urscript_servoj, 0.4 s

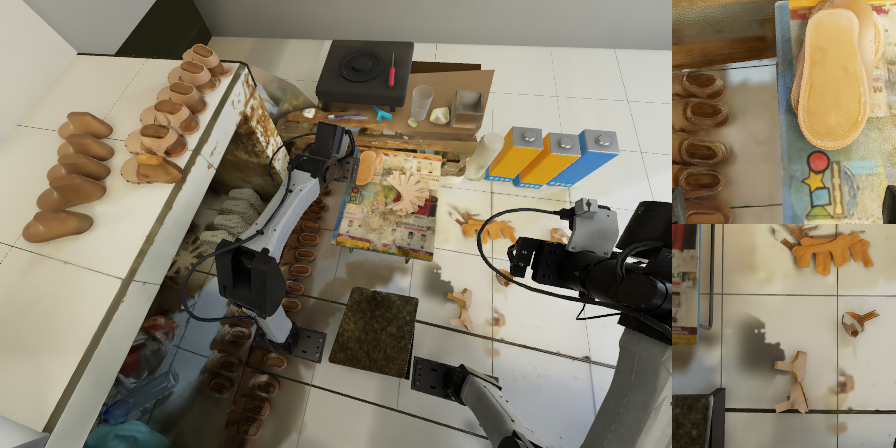R joints -13 77 98 -84 -6 -11, 275 -272 556, 46 0 -89, 0 -100 0, 98. L joints -8 109 94 -38 -4 -4, 500 170 423, 61 -2 -79, -5 -100 -1, 79. Camera 92 21 1036, 34 18 -92, 22 -97 -11
servoj([-0.2196, 1.3483, 1.7065, -1.4611, -0.1062, -0.1945]) # right
rq_move(0) # right
servoj([-0.1433, 1.8942, 1.6388, -0.6638, -0.0644, -0.0684]) # left
rq_move(50) # left

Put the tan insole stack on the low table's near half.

servoj([-0.1540, 2.0540, 1.7730, -0.6509, -0.0111, -0.0059]) # left
rq_move(47) # left
